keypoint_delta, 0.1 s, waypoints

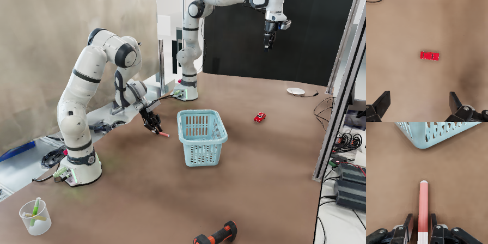R -149 838 1333, 53 80 -28, -47 0 -88, 32. L 510 399 1537, 1 100 -2, -52 -1 -85, 88. Camera 857, 0 50 86, 100 0 0

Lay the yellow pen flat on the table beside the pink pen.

R499481501504498502500498494
